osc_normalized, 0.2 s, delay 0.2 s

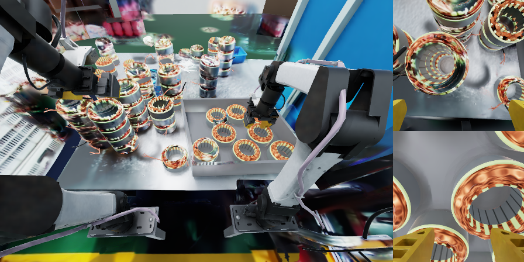R 325 -266 114, -1 3 -100, 0 -100 -3, 52. L 268 276 320, 47 0 -88, 2 -100 1, 94. Camera -75 1 567, 64 -2 -77, -2 -100 1

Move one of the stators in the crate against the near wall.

[0.003, -0.001, 0.004, -0.001, 0.000, -0.006, -0.06, 0.000, 0.000, 0.000, 0.000, 0.000, 0.000, -1.00]
